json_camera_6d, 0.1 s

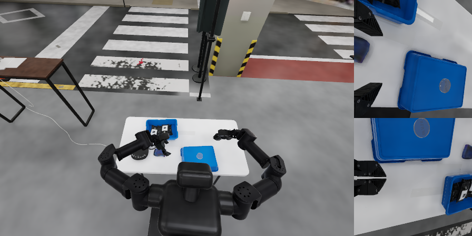R 344 178 1296, -43 29 85, 5 -94 35, 4. L -69 273 1264, 47 45 76, 23 77 -60, 100. Camera 1285, 3 -62 -79
{"right": {"position": [0.344, 0.178, 1.296], "rotation": [-0.899, -0.196, -0.392, 0.053, -0.937, 0.345], "gripper": 0.004}, "left": {"position": [-0.069, 0.273, 1.264], "rotation": [0.854, -0.453, -0.257, 0.230, 0.770, -0.595], "gripper": 0.100}}

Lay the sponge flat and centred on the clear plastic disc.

{"right": {"position": [0.344, 0.178, 1.296], "rotation": [-0.899, -0.198, -0.391, 0.055, -0.936, 0.346], "gripper": 0.004}, "left": {"position": [-0.136, 0.274, 1.289], "rotation": [0.874, -0.378, -0.306, 0.126, 0.784, -0.608], "gripper": 0.100}}
